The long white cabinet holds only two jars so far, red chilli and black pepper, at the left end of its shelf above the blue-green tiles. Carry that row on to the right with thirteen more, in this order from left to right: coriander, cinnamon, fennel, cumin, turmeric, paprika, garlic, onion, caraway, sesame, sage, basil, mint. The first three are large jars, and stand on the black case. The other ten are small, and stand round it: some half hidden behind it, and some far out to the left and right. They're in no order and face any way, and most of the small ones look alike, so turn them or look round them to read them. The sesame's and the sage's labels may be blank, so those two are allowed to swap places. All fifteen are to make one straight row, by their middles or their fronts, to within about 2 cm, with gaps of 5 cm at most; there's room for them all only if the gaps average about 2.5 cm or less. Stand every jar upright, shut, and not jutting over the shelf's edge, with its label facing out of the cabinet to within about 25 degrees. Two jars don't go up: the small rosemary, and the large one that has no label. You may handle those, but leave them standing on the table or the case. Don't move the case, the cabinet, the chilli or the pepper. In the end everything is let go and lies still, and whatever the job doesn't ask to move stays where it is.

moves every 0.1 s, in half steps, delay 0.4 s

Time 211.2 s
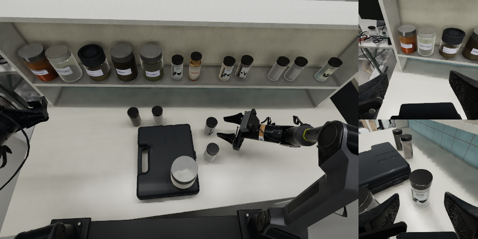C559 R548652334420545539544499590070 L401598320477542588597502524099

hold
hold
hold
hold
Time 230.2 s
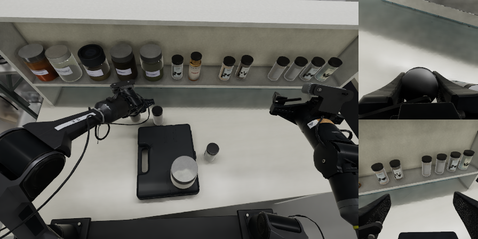C559 R585597328517540590598500481099 L459651352481586547594501535042

hold
hold
L516472503500508502490
L530446506500514504490
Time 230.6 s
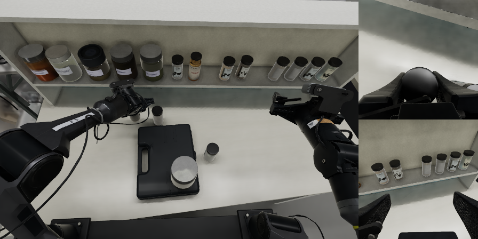C559 R585597328517540590598500481099 L459650352481586548594501535042

L550420511500524504490
L564408511500530504490
L570422508498534504490
L572440504496534504490
L576466502494536504490
L582488502492538504490
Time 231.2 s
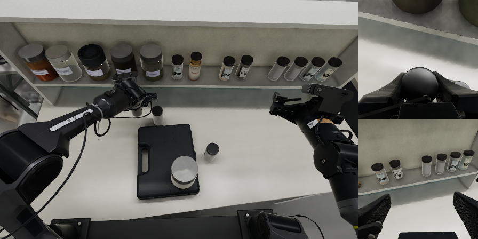C559 R585597328517540590598500481099 L464641354483585549596503528042

L586508502490538503490
L588516500490540503490
L588522498492540504490
L588526498492540504490
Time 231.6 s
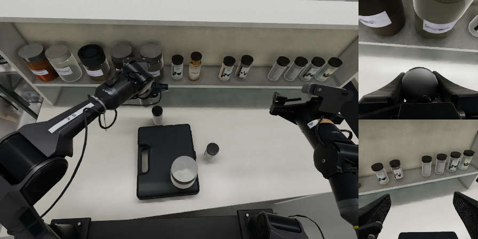C559 R585597328517540590598500481099 L473629355491585551599503512042

L588534498494538502490
L586538500494538500490
L584544500496538500490
L582548502498540500490
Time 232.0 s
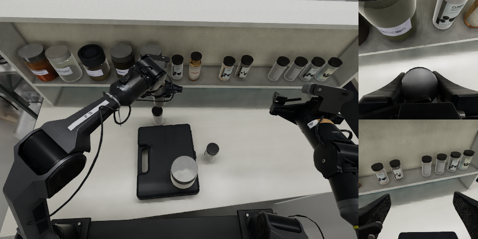C559 R585597328517540590598500481099 L487628356501588548599504491042

L582552502500538500490
L582554504500538498490
L582554504500538496490
L582556502500538496490
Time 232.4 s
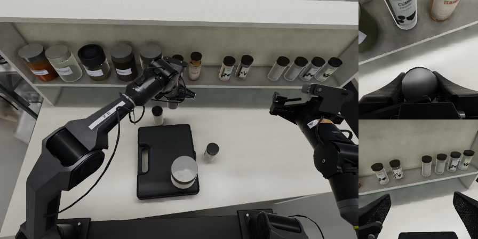C559 R585597328517540590598500481099 L502633356512589544595503468042

L580556496502538496490
L579558492500538498490
L577556488502536496490
L571550488502534494490
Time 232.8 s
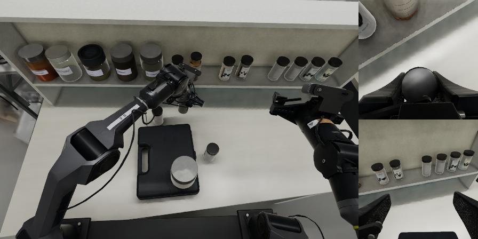C559 R585597328517540590598500481099 L513641356520590539586503449042

L553540489502524496490
L546528498506518492490
L542522506508512490490
L532514508508508490490
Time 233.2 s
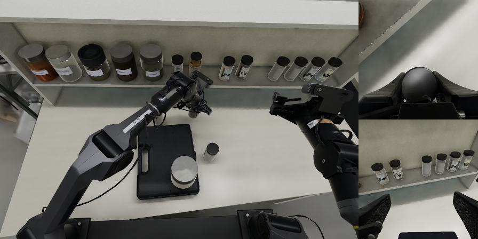C559 R585597328517540590598500481099 L524649355529589534574502432042

L524522505506504492490
L516528503502502494490
L512528501
L512522501
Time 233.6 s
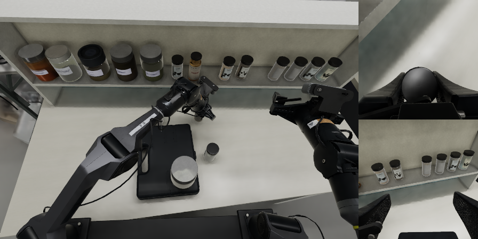C559 R585597328517540590598500481099 L530653355534588532567501425042

L512520503
L512518503
L510520503
L510520503
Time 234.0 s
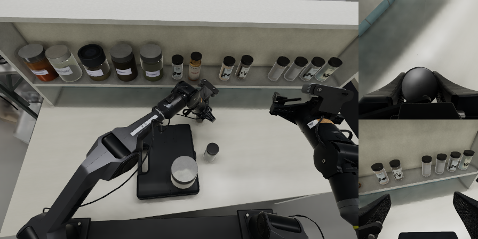C559 R585597328517540590598500481099 L531657355536588532566501425042

L508516500
L508510500
L510510501
L508508500
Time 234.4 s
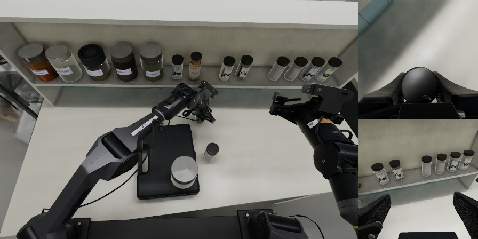C559 R585597328517540590598500481099 L531659355536587533566501425042

L508508500
L508508500
L504508498
L502508498
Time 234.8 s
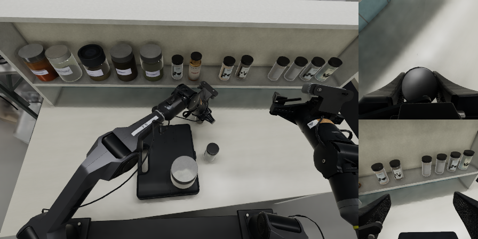C559 R585597328517540590598500481099 L531660355537587533566501425042

L502508498
L500506498
L500506498
L500506498
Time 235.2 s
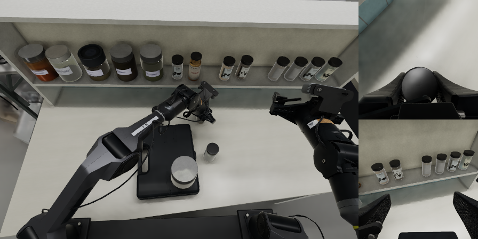C559 R585597328517540590598500481099 L532660355538586534566501425042

L500506498
L500506498
L498506498
L498504498
L498504498
L498504498
L498504498
